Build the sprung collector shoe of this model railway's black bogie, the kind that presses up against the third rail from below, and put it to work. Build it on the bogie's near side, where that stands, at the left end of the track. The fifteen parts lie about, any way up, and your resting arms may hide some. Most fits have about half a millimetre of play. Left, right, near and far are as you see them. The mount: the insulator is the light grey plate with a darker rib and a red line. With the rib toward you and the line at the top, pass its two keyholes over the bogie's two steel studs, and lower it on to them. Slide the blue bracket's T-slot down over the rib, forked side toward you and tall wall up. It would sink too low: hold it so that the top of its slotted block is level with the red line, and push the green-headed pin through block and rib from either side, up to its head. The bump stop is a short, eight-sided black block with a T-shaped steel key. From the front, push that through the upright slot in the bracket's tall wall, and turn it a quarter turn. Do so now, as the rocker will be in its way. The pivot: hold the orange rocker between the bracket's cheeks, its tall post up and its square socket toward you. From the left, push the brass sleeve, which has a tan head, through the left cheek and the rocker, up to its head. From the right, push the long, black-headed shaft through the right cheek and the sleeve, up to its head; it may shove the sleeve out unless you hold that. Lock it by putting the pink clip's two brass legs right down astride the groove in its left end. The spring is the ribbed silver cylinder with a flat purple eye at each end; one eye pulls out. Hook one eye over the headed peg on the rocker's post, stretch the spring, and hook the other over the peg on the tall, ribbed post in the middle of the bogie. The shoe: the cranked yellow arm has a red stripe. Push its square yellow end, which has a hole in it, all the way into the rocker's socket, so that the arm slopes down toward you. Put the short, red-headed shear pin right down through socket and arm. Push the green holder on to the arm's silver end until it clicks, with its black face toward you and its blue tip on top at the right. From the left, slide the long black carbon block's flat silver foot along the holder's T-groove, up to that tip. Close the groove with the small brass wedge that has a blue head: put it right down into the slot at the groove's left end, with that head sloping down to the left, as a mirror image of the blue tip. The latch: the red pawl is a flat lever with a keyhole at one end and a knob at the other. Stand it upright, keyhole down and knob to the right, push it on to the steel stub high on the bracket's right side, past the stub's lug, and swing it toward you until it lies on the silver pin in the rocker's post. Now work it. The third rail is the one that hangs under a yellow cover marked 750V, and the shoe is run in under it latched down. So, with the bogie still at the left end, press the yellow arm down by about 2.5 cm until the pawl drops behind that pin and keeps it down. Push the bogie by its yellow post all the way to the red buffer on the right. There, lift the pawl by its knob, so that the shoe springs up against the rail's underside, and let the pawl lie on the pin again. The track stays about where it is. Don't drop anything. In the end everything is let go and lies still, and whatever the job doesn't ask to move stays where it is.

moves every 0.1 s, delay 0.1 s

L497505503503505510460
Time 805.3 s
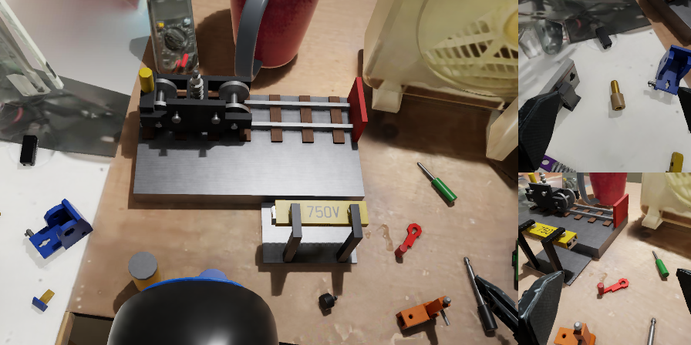C562 R584639298451525584587507549082e573645234 L407642308538557573590496456082e415635243

L495511505507510519460
L494514507509514526473
L496514508510516528492
L498512508510516529500e502503492
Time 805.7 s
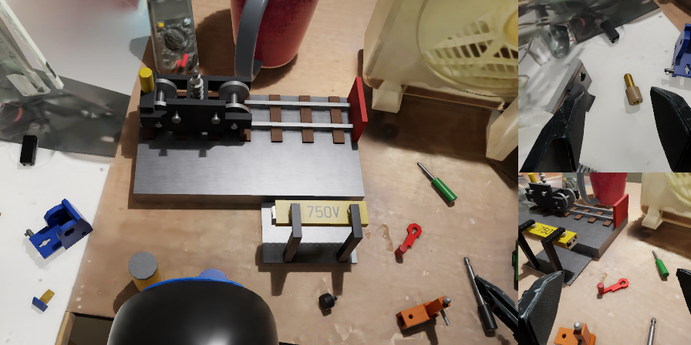C562 R584639298451525584587507549082e573645234 L405645309535559573583518447043e415638242

L499512507510516529500e501501491
L501509506509517529500
L502505507511518528500
L499509504508516529500
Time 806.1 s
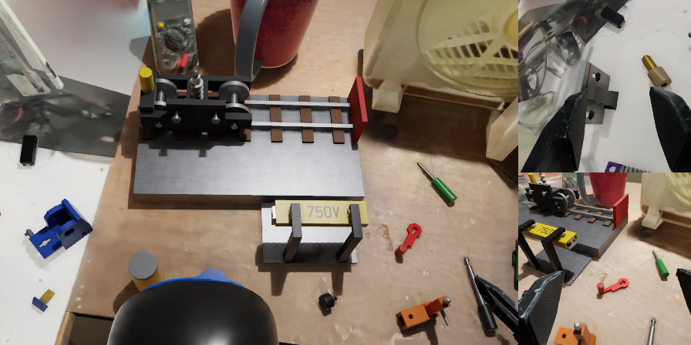C562 R584639298451525584587507549082e573645234 L405650311527562573560549436042e415639240

L499510503508515529500
L499509502506515529500
L500508501505515529500
L501507500504514530500
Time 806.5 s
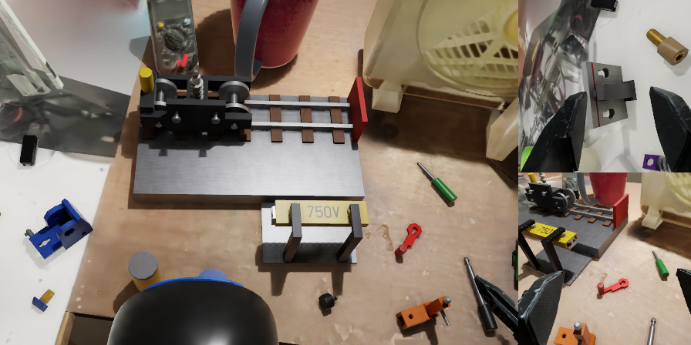C562 R584639298451525584587507549082e573645234 L404653312518565574527569433042e416641239

L501507500503513530500
L503505500502512531500
L502501501502511531500
L502500501501510532500
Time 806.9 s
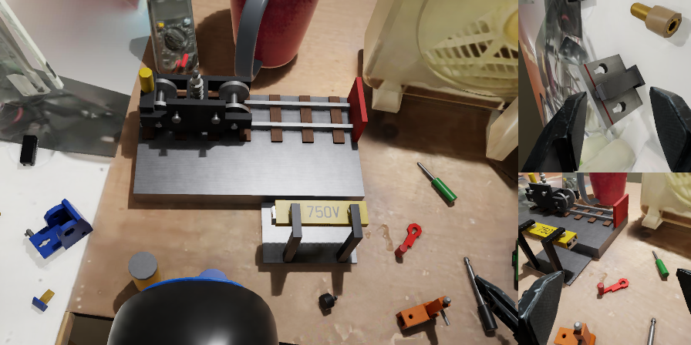C562 R584639298451525584587507549082e573645234 L404656312506568573490573433042e416642238

L501499502500509532500
L500499504500508532500
L499499505499507532500
L498501506498506532500
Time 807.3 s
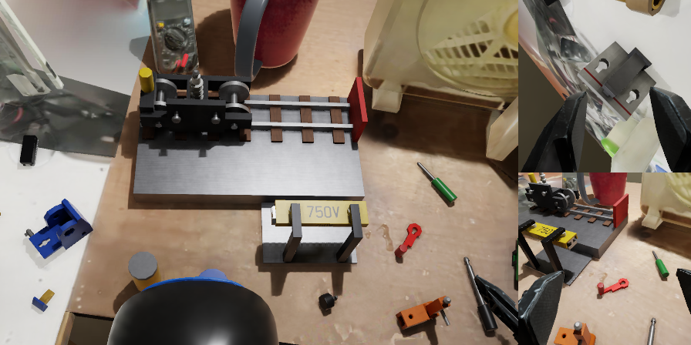C562 R584639298451525584587507549082e573645234 L405657313488567573456562435042e417642237

L498503507497505532500
L496504508497505532500
L495504509497505532500
L494506509495505532500
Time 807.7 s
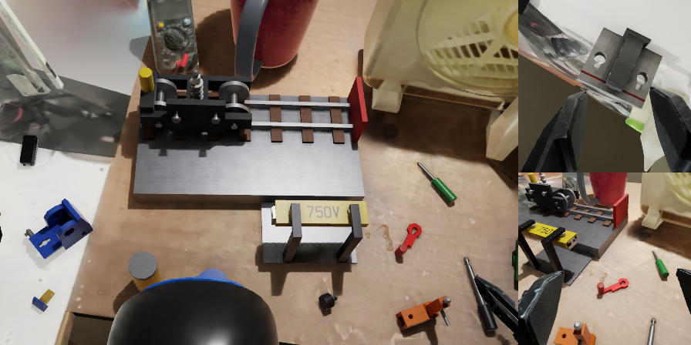C562 R584639298451525584587507549082e573645234 L404659315468562572432537437042e416642238

L494507509495506531500e497490505
L495506507495505526500e498490504
L495505506496505522500
L497501504499503512500
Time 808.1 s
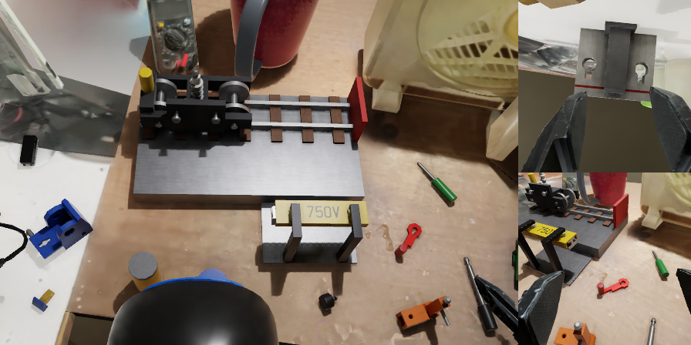C562 R584639298451525584587507549082e573645234 L403662317453554570420506441042e416639239

L499499502501501506500
L500498502
hold
L499498501
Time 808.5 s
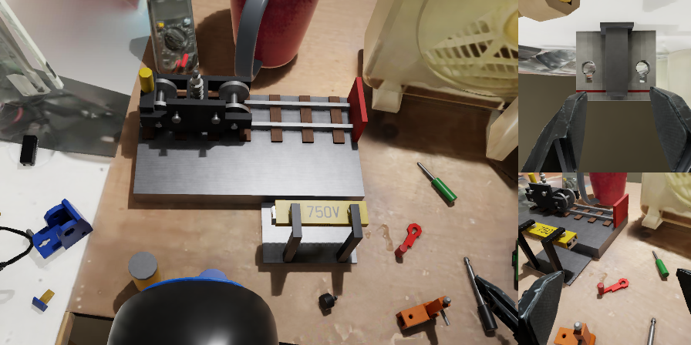C562 R584639298451525584587507549082e573645234 L402663318450551570418499443042e415639240

L499497501
L499497501
L499497501
L499497501
L499497501
L499497501
L500498500
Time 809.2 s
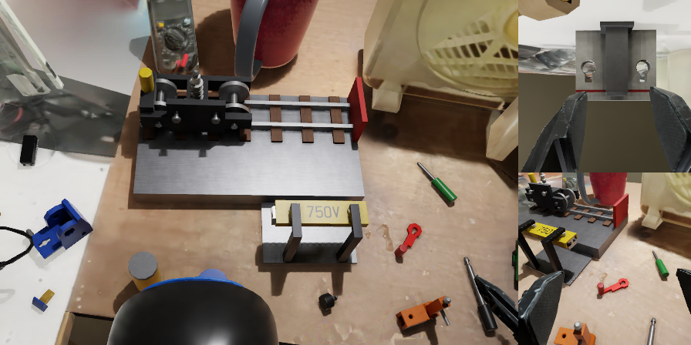C562 R584639298451525584587507549082e573645234 L402662318450550571418499443042e415639240

hold
L500498500
L499498500
L499498500
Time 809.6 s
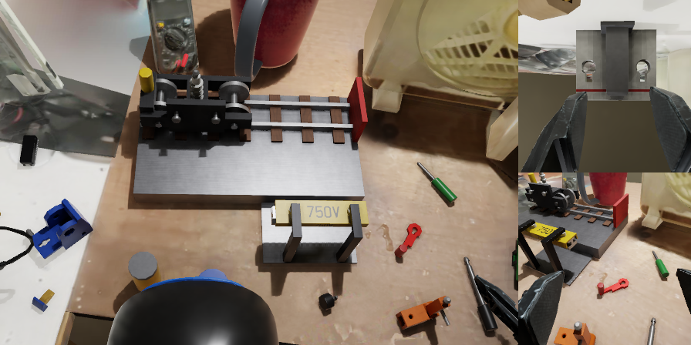C562 R584639298451525584587507549082e573645234 L402662318450550571418499443042e415639240

hold
hold
hold
L498504502
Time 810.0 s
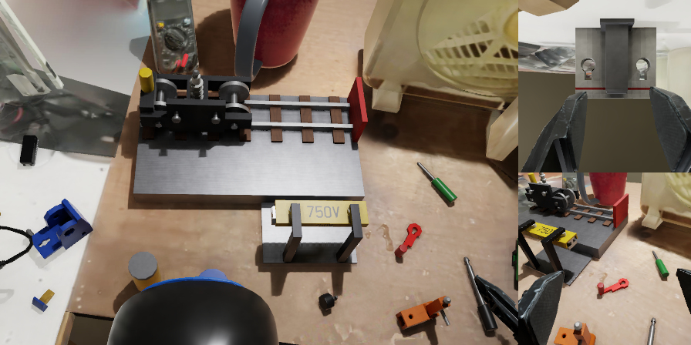C562 R584639298451525584587507549082e573645234 L402662318450550571418500442042e415639240

L496509505
L495513507
L494514507
L493513508
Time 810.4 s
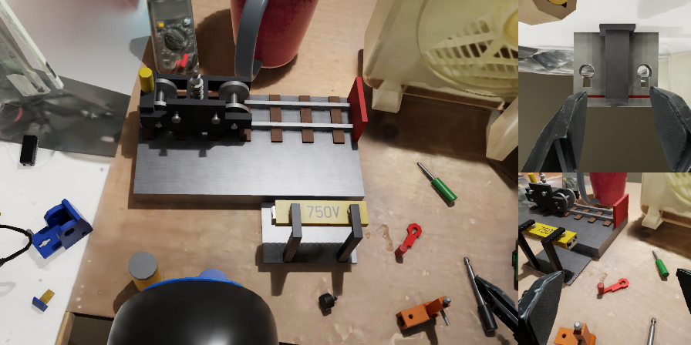C562 R584639298451525584587507549082e573645234 L401664320450549571418500442042e415640241

L492511510
L492509510
L493508508
L495507505
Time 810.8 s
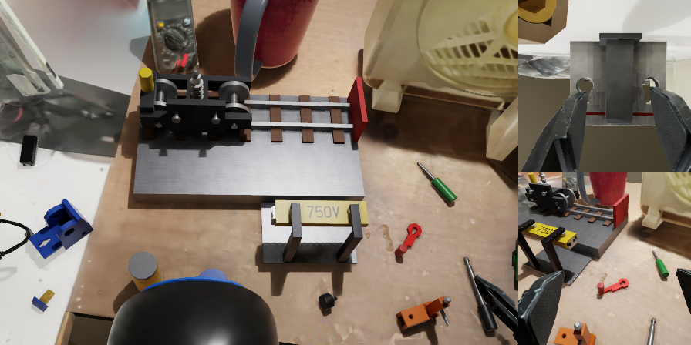C562 R584639298451525584587507549082e573645234 L399668323450549571418500442042e415640244

L496505504
L498503503
L498501503
L499500502501501501460
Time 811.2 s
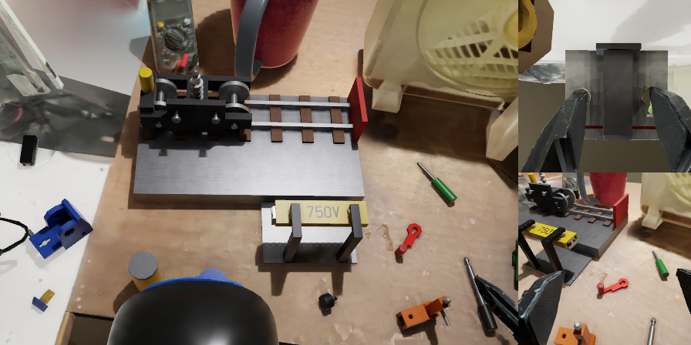C562 R584639298451525584587507549082e573645234 L397670324450550571418500442042e415641245

L500499501501501501460
L500498501501501501472
L500499501500500500481
L500500500500500500480
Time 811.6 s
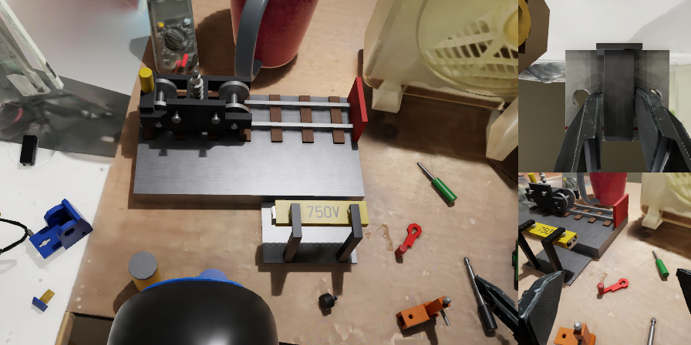C562 R584639298451525584587507549082e573645234 L397669325450549571418500443020e415640245

L500500500500500500481
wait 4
R487502516500496500500 L500492500
R474503532501491500500 L500485500
R460504543501487500500 L515471509505501495490
R454506544500485500500 L529460519510503490490
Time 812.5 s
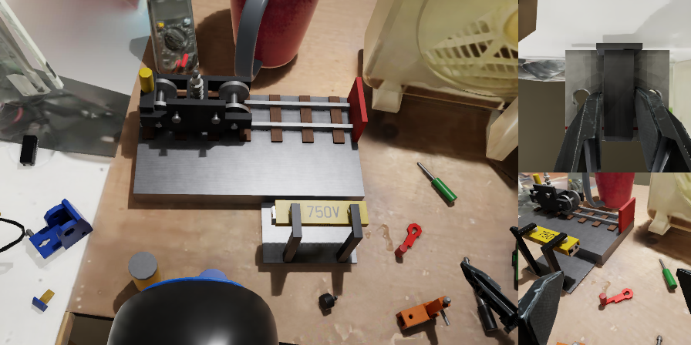C562 R578640305446524581584506554082e574645238 L397667325450549571418500442020e415639246

R449506541499483500500e507496530 L544458523512505485490
R447506539498482499500e507493534 L550462521510507483490
R445505536498480498500 L557470517507509483490
R444503534499480496500 L561478513503510484490
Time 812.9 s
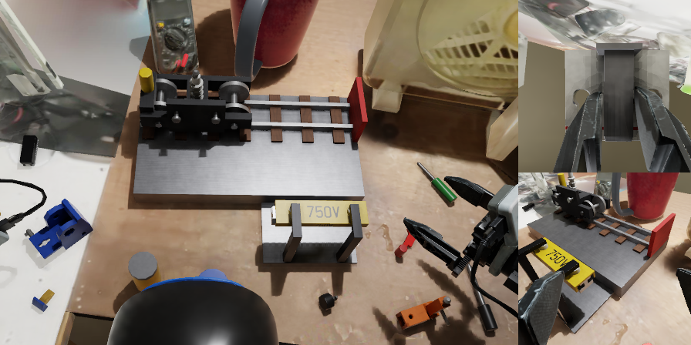C562 R561641320431525568571505570082e577645250 L412651333462545581417521449020e414637251

R444502529498481494500 L565487509499511486490
R443501526497481493500 L566494506496512489490
R445498520497483493500 L566502502493513493490e507503535
R450497517496486493500 L567506500491513497490
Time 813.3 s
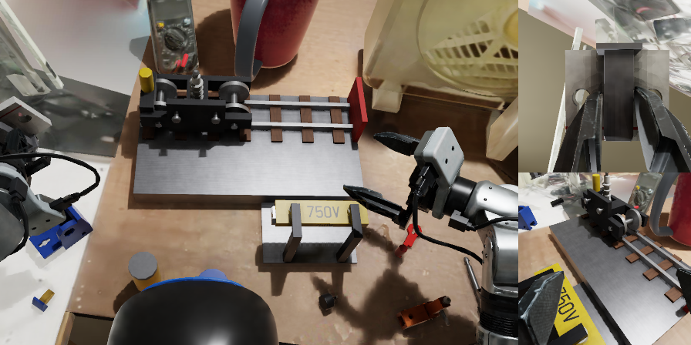C562 R540639331418530549552499586082e576641266 L435642337482546587414536463020e416635262

R461498511496491494500 L566505499490513502490
R471497508497494494500 L565504499490512506490
R485500504497497497500 L559505499491510510490
R493499503 L555506499492508512490e528470539
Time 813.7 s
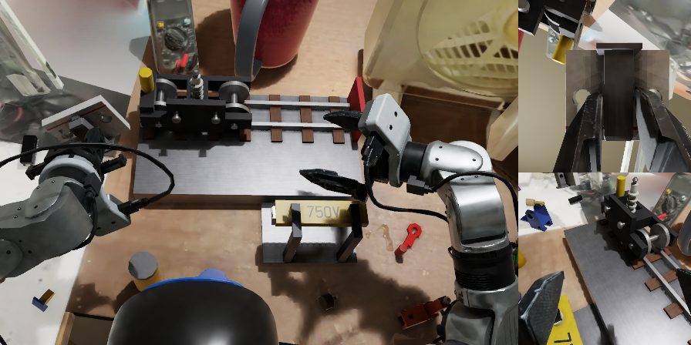C562 R527637335415537538540500591082e573637276 L460641337496552585409533476020e423636279

R499499502 L550511502494506512490
R499496502 L549520504493506512490
R499494502 L546532510496508515490
R499494502 L540531517503509517490
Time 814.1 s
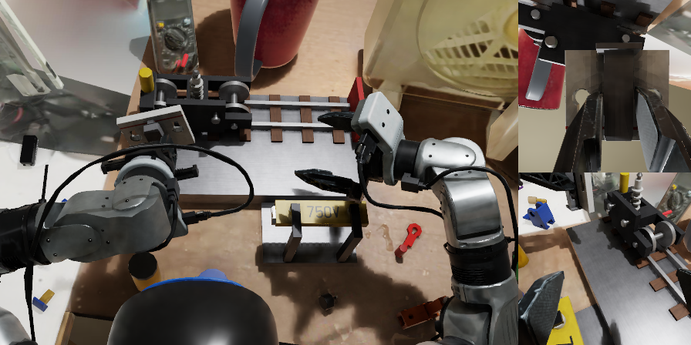C562 R526638335415538536540502592082e573637277 L480644337499557582403519486020e434628291

R499494502 L526525519507508516490
R499494502 L513514519510507515490e516493507
R499494502 L503505512507504510490e507490503
R499496501 L502500506504502505490
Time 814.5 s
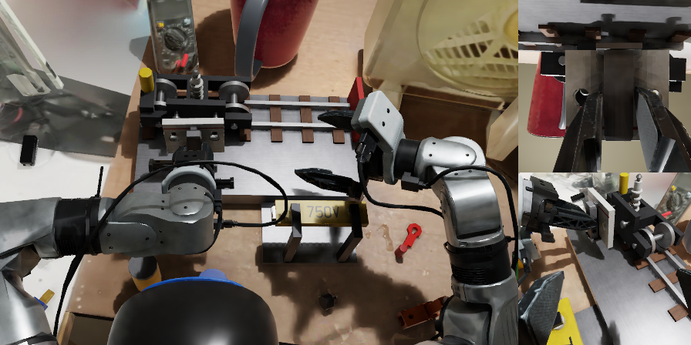C562 R526638335415538536540502592082e573636278 L490653342498552585400502497020e443628297

R500498501 L501498503
R500498500 L502495503
R500498500 L502495502
R499498500 L502495502
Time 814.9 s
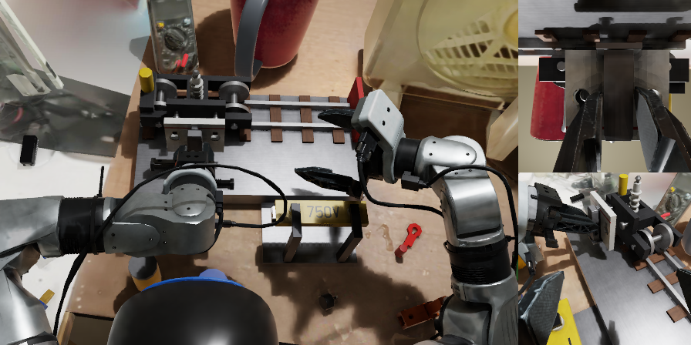C562 R526638335415538537540501592082e572636278 L490654343498552586400500497020e444627297

R499498500 L502494502
R499498500 L502494502
R499498500 L501494502
R499498500 L501494502
R499498500 L502494502
R500498500 L502494502
R500498500 L502494502
L502494502
L502494502
L502494502
L501496501
L500498501
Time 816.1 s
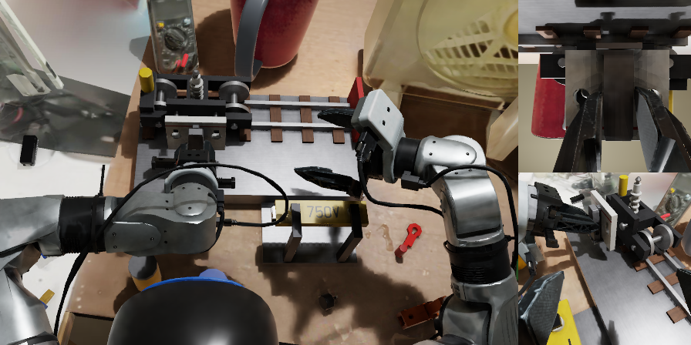C562 R526637335415537537540501592082e572636278 L490653343498551586400500498020e444627297

hold
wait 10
L499503503
L498506505501500500490
L498505506
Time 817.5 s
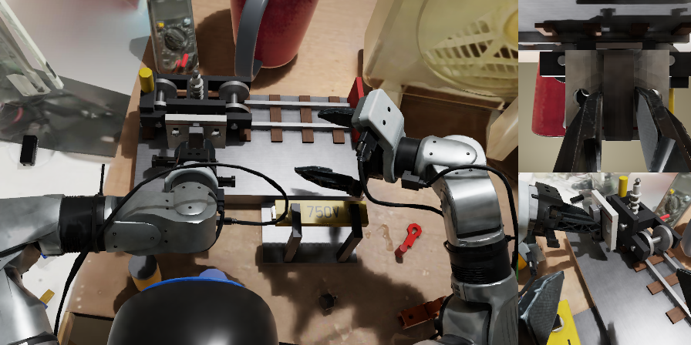C562 R526637335415537537540501592082e572636278 L490653344498550587400500498020e444627297

L499504506
L500502506
L500502505e501492500
L501501502e501492500
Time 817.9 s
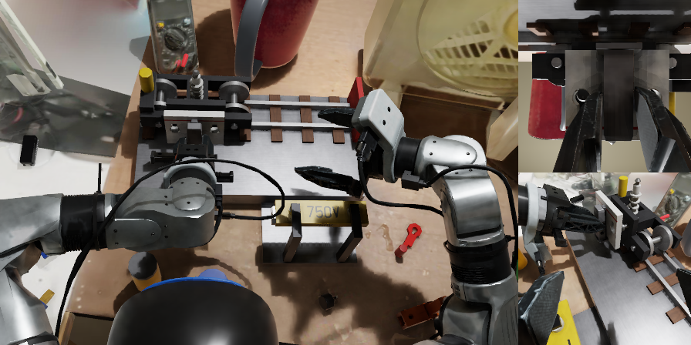C562 R526637335415537537540501592082e572636278 L490654346498549587400500498020e444627297

L500502500
L499504499
L500502500
hold
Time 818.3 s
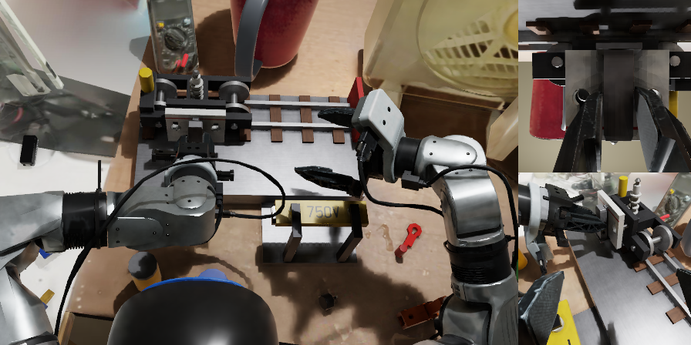C562 R526637335415537537540501592082e572636278 L490654347498549587400499498020e444625297

hold
L500502499
L500502499
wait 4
L500501501
L500501503
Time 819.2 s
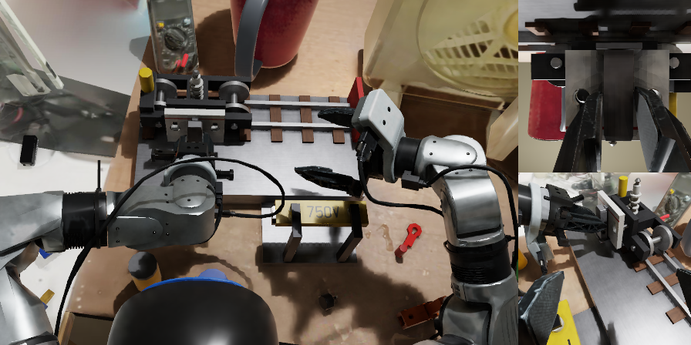C562 R526637335415537537540501592082e572636278 L490654347498549587400500498020e444625297

L500501505
L500500506
L500500505
L500500505
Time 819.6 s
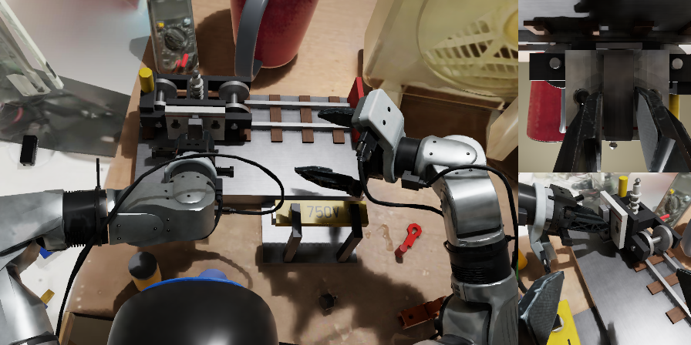C562 R526637335415537537540501592082e572636278 L490654348498549587400500498020e444625297

L500500504
L500500502e501494500
Le501494500
hold
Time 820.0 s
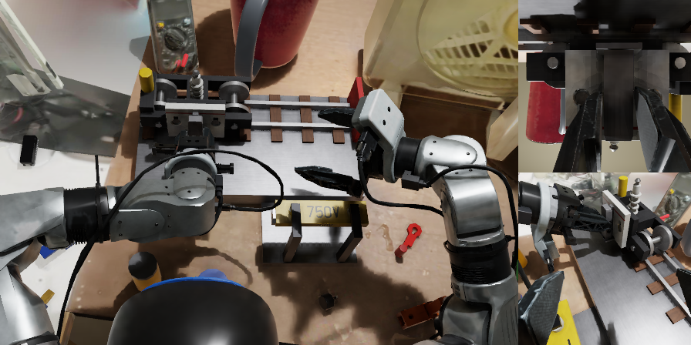C562 R526637335415537537540501592082e572636278 L490654349498549587400500498020e445625297

hold
hold
L500500502
L500500504
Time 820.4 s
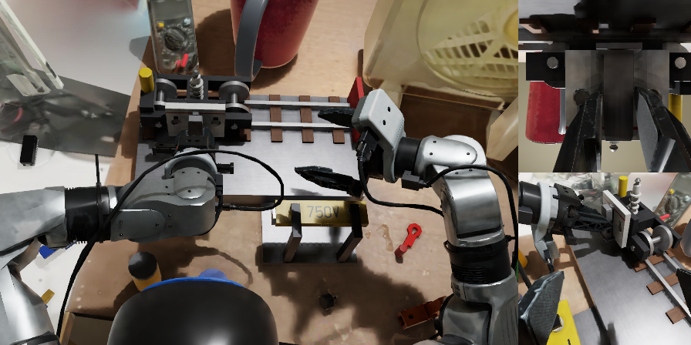C562 R526637335415537537540501592082e572636278 L490654349498549587400500498020e445624297

L500500506
L500500506
L500500504
L500500502
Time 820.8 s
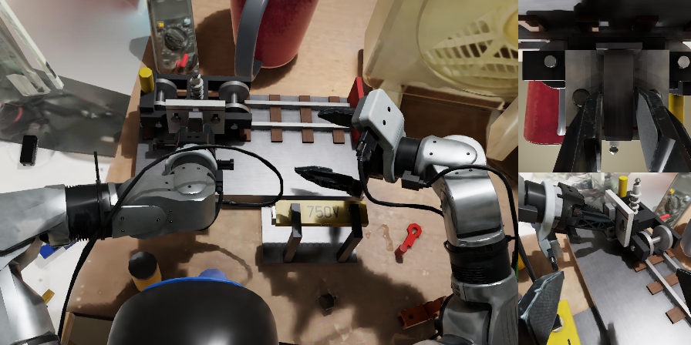C562 R526637335415537537540501592082e572636278 L490654351498550587400500498020e445624297

hold
hold
hold
hold
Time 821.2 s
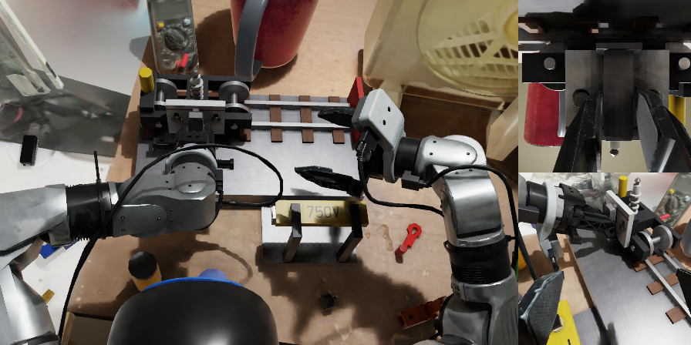C562 R526637335415537537540501592082e572636278 L490655351498550587400500498020e446624297

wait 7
L499500500
L499502500
L500504500
L499505500
L499507500
L499508499
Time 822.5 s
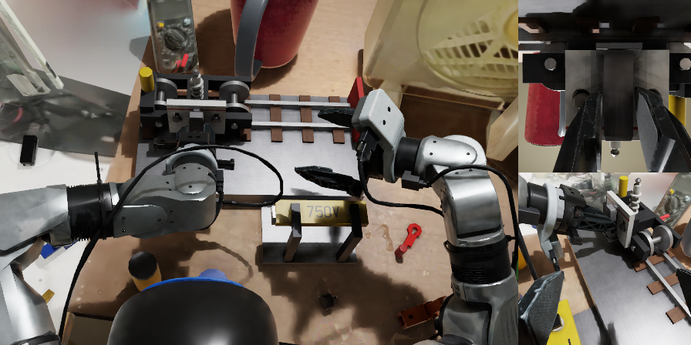C562 R526637335415537537540501592082e572636278 L490655351498549587400500498020e446624297

L499508499
L499510499
L498509499
L498509499
